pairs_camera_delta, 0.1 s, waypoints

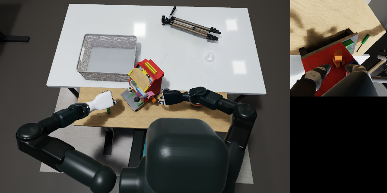R 78 12 1074, -67 9 74, -69 30 -66, 25, tips -30 58 214, -22 100 207, -28 67 143, -46 80 131, -69 90 130. L -187 33 1090, 32 1 95, 86 -43 -29, 33, tips 6 66 219, 1 119 214, 16 73 152, 34 84 140, 58 94 142. Camera 1137, -1 -39 -92

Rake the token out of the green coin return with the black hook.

R: position x=+0 y=+0 z=+0 rotation rx=+0.1 ry=+0.2 rz=+0.2 grip=+7 thumb thumb_x=+0 thumb_y=+1 thumb_z=+0 index index_x=+0 index_y=+0 index_z=+0 | L: position x=-14 y=+11 z=+18 rotation rx=+5.2 ry=-11.6 rz=+3.8 grip=-3 index index_x=+0 index_y=+1 index_z=+0 little little_x=+0 little_y=+0 little_z=+0
